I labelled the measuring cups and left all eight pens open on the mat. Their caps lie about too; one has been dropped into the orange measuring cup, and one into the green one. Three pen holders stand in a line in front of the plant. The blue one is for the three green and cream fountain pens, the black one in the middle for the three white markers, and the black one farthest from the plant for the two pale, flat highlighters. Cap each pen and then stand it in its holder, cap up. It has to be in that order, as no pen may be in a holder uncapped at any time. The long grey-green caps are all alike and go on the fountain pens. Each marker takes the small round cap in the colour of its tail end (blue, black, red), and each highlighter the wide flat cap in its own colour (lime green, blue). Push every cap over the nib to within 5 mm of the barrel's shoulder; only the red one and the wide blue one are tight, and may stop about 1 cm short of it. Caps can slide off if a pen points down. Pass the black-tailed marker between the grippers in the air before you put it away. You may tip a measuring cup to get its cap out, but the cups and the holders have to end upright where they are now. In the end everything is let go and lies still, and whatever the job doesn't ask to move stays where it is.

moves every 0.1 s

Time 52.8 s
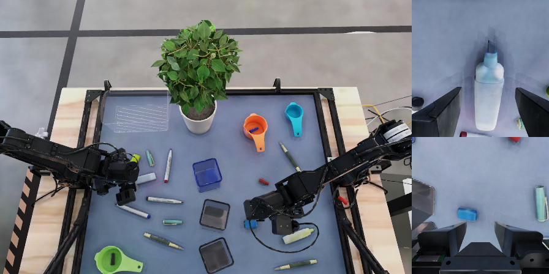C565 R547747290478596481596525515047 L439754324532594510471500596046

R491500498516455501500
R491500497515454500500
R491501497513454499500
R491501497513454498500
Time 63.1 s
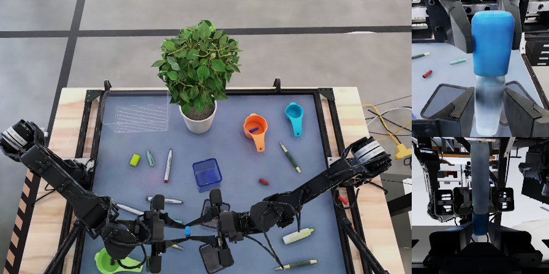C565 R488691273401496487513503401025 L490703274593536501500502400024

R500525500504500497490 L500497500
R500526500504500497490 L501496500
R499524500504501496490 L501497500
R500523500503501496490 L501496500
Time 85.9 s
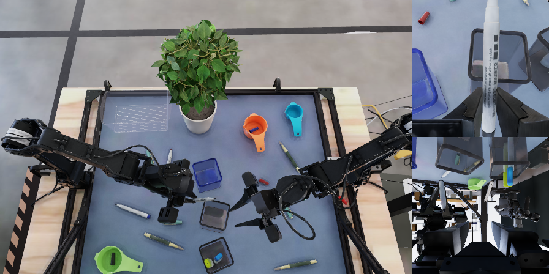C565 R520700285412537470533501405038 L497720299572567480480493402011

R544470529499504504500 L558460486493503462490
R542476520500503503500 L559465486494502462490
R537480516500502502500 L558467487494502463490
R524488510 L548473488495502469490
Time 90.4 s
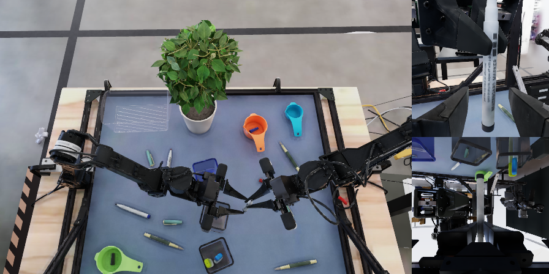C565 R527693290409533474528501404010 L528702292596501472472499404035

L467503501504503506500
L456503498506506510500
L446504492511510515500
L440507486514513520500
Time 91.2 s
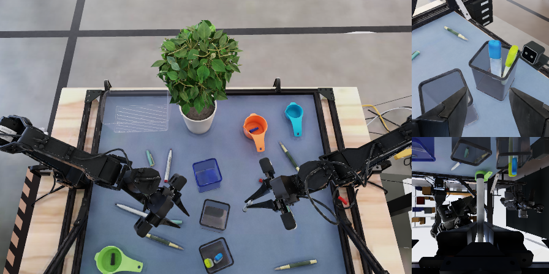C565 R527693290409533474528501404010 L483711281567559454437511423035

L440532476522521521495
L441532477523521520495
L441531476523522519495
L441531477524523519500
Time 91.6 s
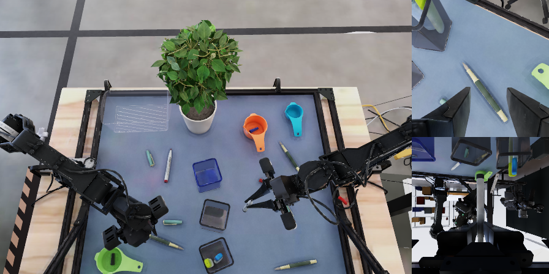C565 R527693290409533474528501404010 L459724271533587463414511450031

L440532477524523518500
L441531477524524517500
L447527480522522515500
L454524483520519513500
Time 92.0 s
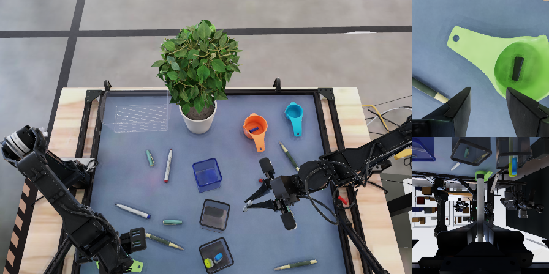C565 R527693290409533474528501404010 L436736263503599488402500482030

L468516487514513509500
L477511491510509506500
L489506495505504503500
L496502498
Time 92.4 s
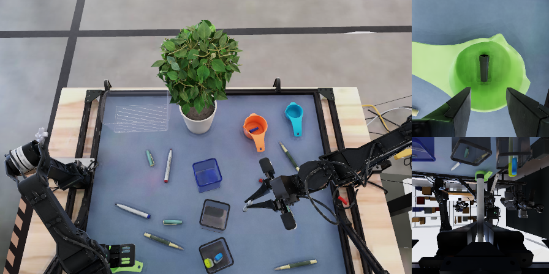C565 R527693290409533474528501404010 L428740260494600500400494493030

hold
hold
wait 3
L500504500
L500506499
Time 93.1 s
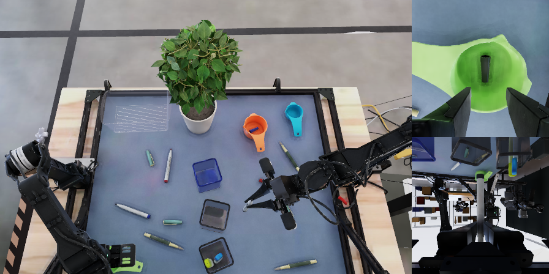C565 R527693290409533474528501404010 L428740260494600500400494493030

L499514500
L498520499
L498525500
L498527499
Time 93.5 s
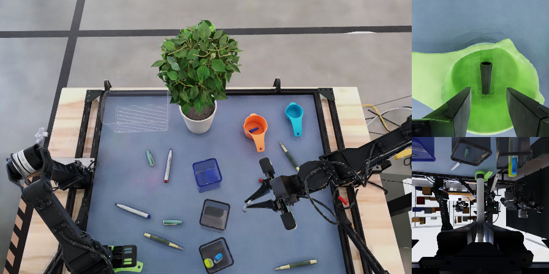C565 R527693290409533474528501404010 L427748260494600500400494493030

L498523500
L498519500
L499512500
L500507500
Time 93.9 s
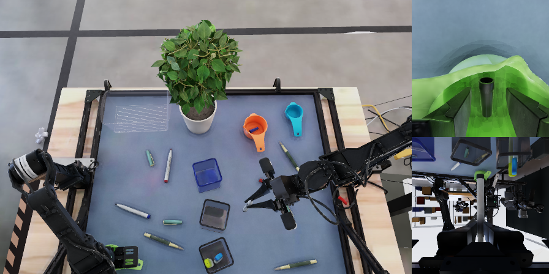C565 R527693290409533474528501404010 L427755259494600500400494493030

L500503500500499501470
L500502501500499501470
L500501500500500500483
L499500500500500500489
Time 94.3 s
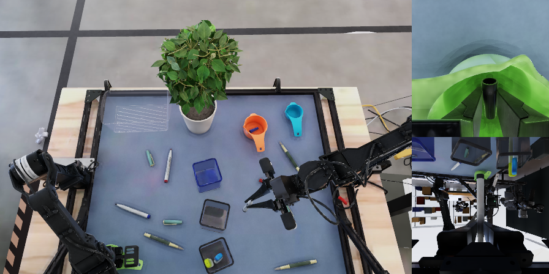C565 R527693290409533474528501404010 L427756260494600500401494492012

L500500500500500500489
L500501500500500500489
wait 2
R500500500498500501491 L500495500
R499501500497500501491 L500491501
R499501500496500501491 L502479500
R500500501495500501491 L503471500
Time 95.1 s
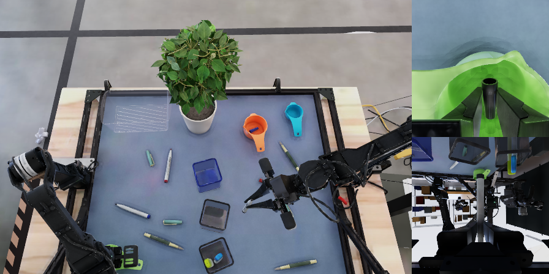C565 R527693290409531473528499404010 L427752260494600500401494492012

R500501500496500501491 L510462502496504497490
R500501500497500501491 L516459505493508495490
L529459508489514491490
L537462511487519487490
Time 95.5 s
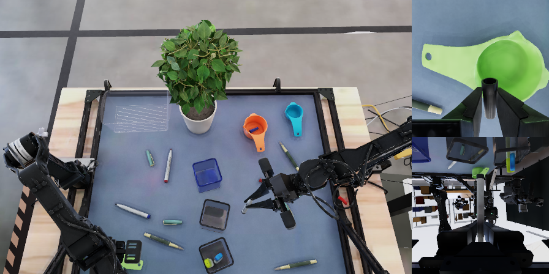C565 R526693290408529472528495404010 L436735262501599490400502506011

L545464514486523480490
L549465516486525476490
L552466517489526472490
L552465517492525470490
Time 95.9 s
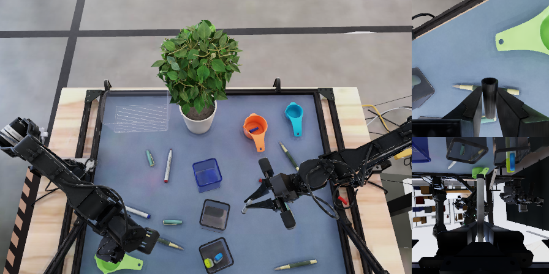C565 R526693290408529472528495404010 L455721269525591468414537536011

L551465517496523467490
L551465518498521466490
L551464518503519464490
L551464518506517462490
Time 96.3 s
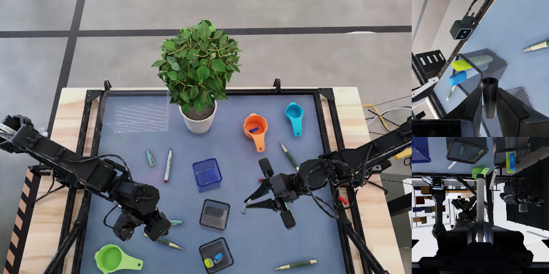C565 R526694290408529472528495404010 L476708276553572456454568556011

L550464517510514461490
L550464518512511460490
L550464518516508460490
L550464519520506460490
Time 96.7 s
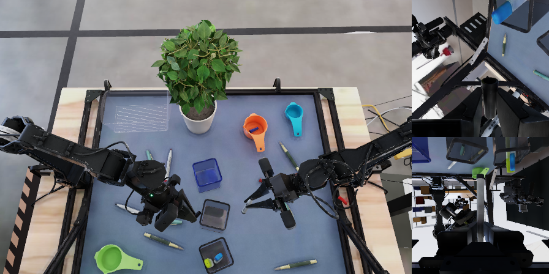C565 R526694290408529472528495404010 L494696282576548455497571570011

L549464520523502461490
L549463519525500461490
L545466518525496464490
L541469516524494468490
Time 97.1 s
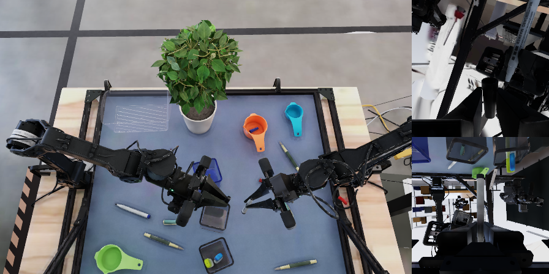C565 R526693290408529472528495404010 L514682290592516464529535589011

L530476511519495477490
L522482508514495484490
L511491504508497492490
L505496502503499496490
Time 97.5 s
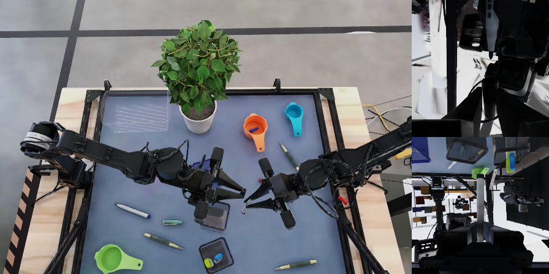C565 R526693290408529472528495404010 L524676293596500472528508596011

hold
hold
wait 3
L501500499
L503499500
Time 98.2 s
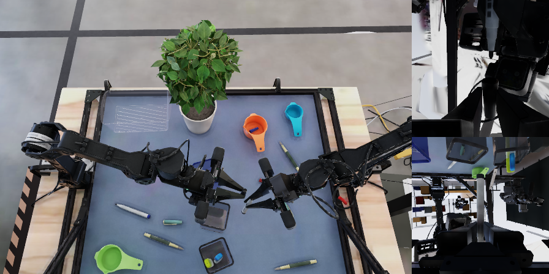C565 R526693290408529472528495404010 L525676293596499472528508596011

L506499499
L508499498
L510499497
L511500496
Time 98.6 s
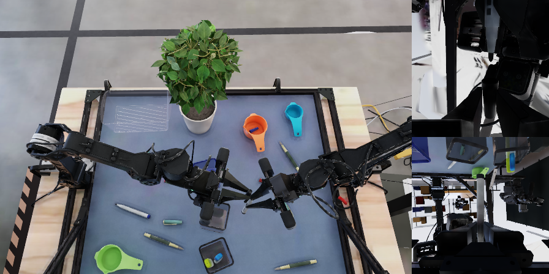C565 R526693290408529472528495404010 L528675293596499472528508596011

L509501497
L506504498
L503509498
L501510499
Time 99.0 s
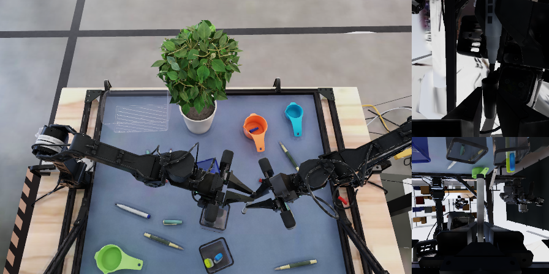C565 R526693290408529472528495404010 L530677292596499471529508595011

L500515498
L501518498
L501519499
L500519499
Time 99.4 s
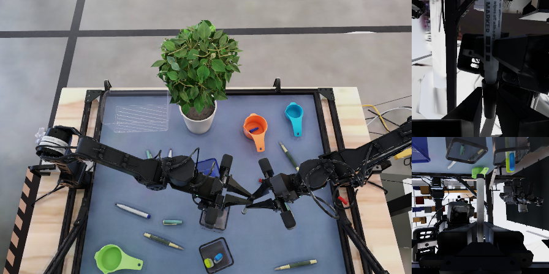C565 R526693290408529472528495404010 L530684291596499471529508595011

L500519498501500501490
L501517499
L501514499
L500512499501500501490
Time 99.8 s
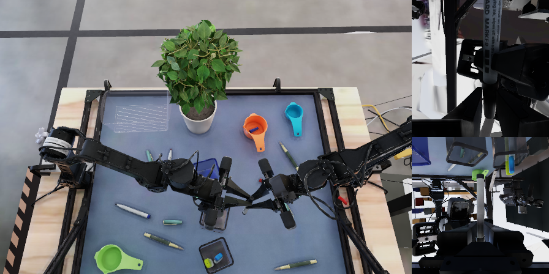C565 R527695290409530472528495404010 L530687291596497472528508596011

R500497500 L500510499
R500498499 L500509500
R500497500 L501509500
L500508499
L500508499
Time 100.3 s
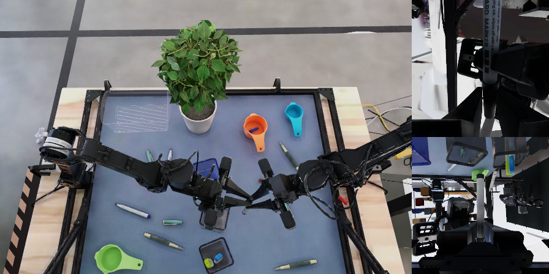C565 R527695290409530472528495404010 L530687291596496472528507596011

L501508500
L501508500
L500508499
L500508499
L500509500
L500507500
L500506499
L500502500
L500498500
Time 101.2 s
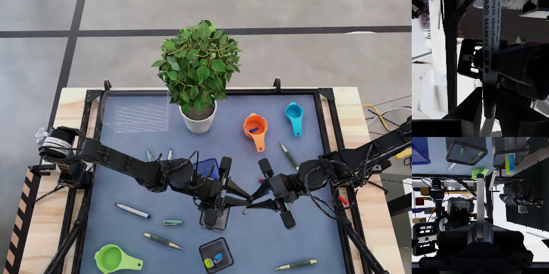C565 R527694290409530472528495404010 L530686291596497472528507596011

L499496500499500501524
R500502500 L498495501499500501524
R498503499503497498491 L491499503500500502519
R496508498506495496491 L484498504
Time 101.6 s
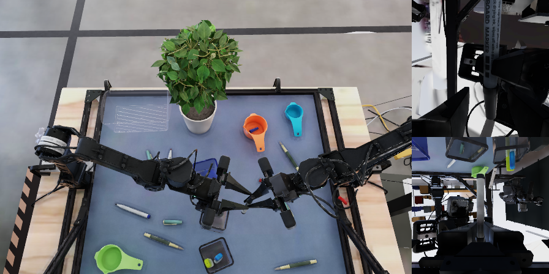C565 R526693290409529470530496405010 L528686292596500472528508596033

R490510495512487493491 L469500506500501505500
R485513492517480490491 L458502506501501508500
R481516490518471489491 L446505505502502513500
R478519488518466488491 L440508505502503517500
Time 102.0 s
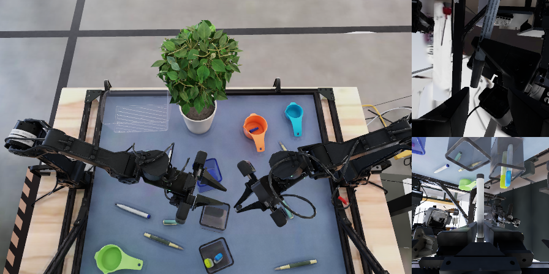C565 R519697287426548453558509419010 L509686294594513470529511595033

R476519487512464490491 L438516505503504520500
R476517487506464491491 L439525504504504522500
R477519489499467494491 L442535504506503522500
R480520490495470496491 L445542504507503522500
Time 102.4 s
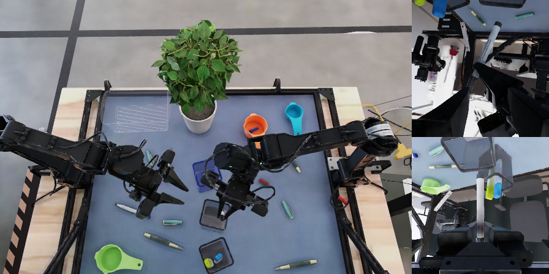C565 R511703283456557431587508452010 L488694296586539467530514594033

R484528494493478498491 L447548505507503522500
R489533498493485499491 L448549505508503521500
R494540503495492499491 L448549505509503520500
R499543506498496499491 L447548505509503520500
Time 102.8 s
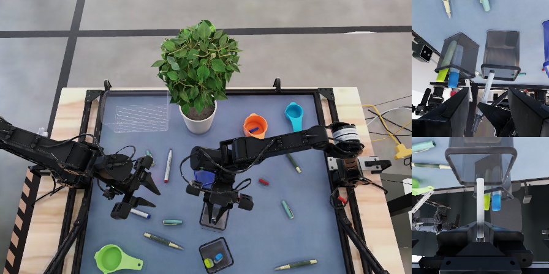C565 R506717282475551417596503473010 L463715298567568470530512595033

R501541507 L447549505510503520500
R502538507 L447549505511503520500
R502528505 L449547506512502518500
R502521503 L450544505511502517500
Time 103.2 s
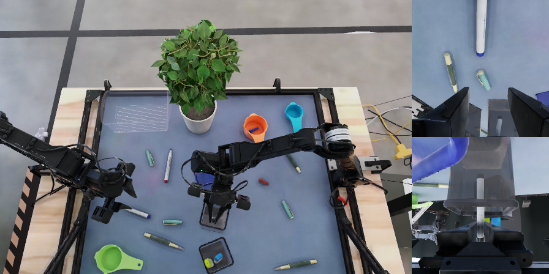C565 R506728284476551417596503473010 L444732300548585478532506595033

R502513501 L459537505510502514500
R502509501 L468529504508502511500
R502505501499500499516 L480517503505501506500
R502504501499500499516 L489510502503501503500
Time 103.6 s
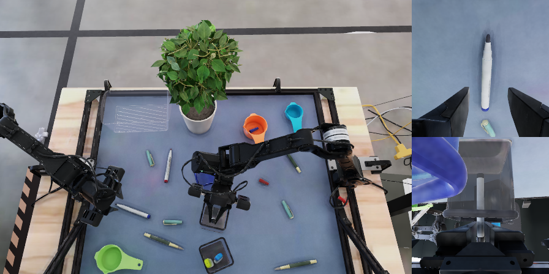C565 R506731285475550417596503473018 L430744302533594488534501594033

R502504500500500499513 L496504501
R502503500
R501503500
R501503500
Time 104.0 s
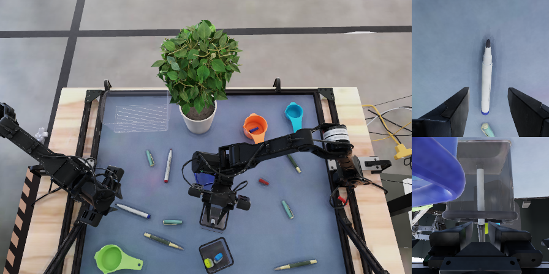C565 R506732285476550417596503474025 L430744302532594488534500594033

R501502500
hold
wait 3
R501496502
R501493506
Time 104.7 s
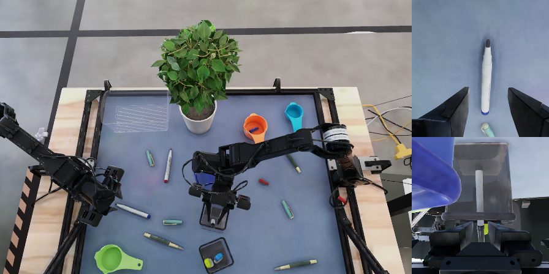C565 R507731285476550417596502473025 L430744302532594488534500594033

R504484511
R506477517501501500500
R513477527503504498500
R518480535504507496500
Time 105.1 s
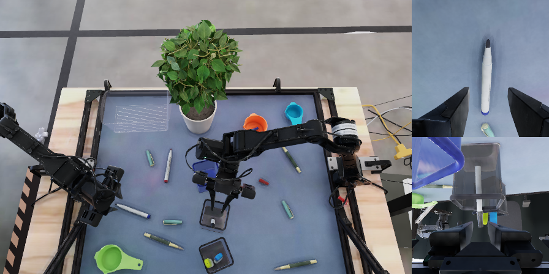C565 R510723294474553419595501470025 L430744302532594488534500594033

R526490545506510493500
R531498551508513492500
R532509555510515490500
R529517556511515489500
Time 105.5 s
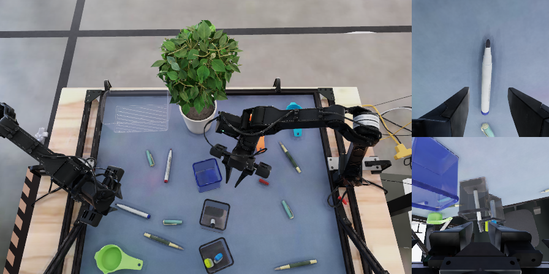C565 R521722312468563429589495455025 L430744302532594488534500594033

R522527556510515488500
R516533557509515487500
R513534556508514487500
R513534557508514486500
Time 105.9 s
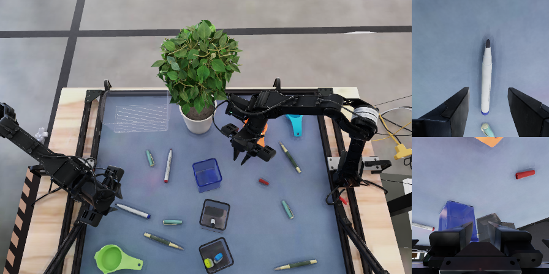C565 R528734334468577445577487437025 L430744302532594488534500594033

R518525557507513486500
R523516558506513486500
R528504557505512486500
R531497555504511486500
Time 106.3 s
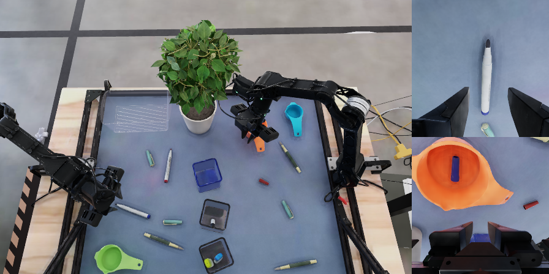C565 R539741360476588459559479422025 L430744302532594488534500594033

R528494544503508488500
R523495534502506491500
R513497519501503495500
R507499511500502497500
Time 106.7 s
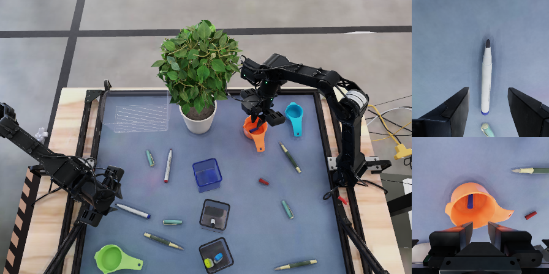C565 R547740372483591462551475417025 L430744302532594488534500594033

R502500503
hold
hold
hold
R506500499502500499500 L501503499
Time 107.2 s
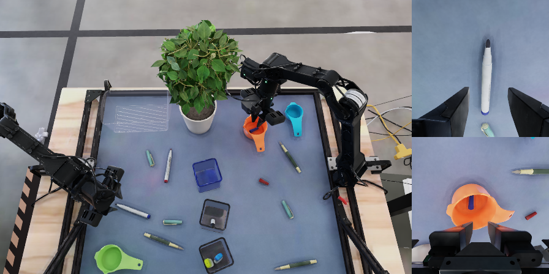C565 R547740373484591462550475417025 L430744302532594488534500594033

R513500499504500498500 L503507499
R521501495508499496500 L505514499
R527501493511499494500 L507518498
R518502494515499493500 L507521497
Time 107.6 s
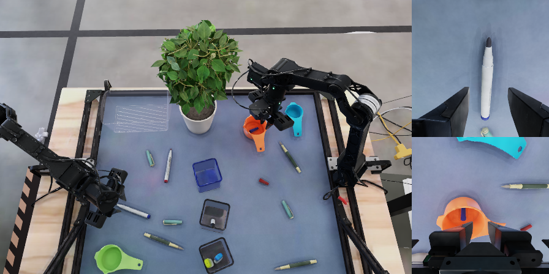C565 R556740371491596474550481415025 L432750301534593488534500594033

R507504498518500493500 L507521497
R488507503518501495500 L506515498
R476511507516502496500 L504510498
R476517508511501498500 L501506500500500500466
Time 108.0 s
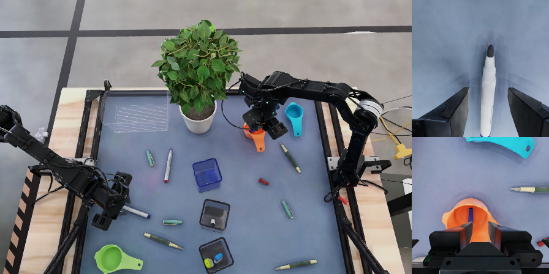C565 R551743372498600496549498413025 L434756301533594488534500594027

R482522510507501499500 L500502500500500500466
R491525506 L500500500500500500479
R497525502 L500500500500500501490
R500520500 L500500500500500501490
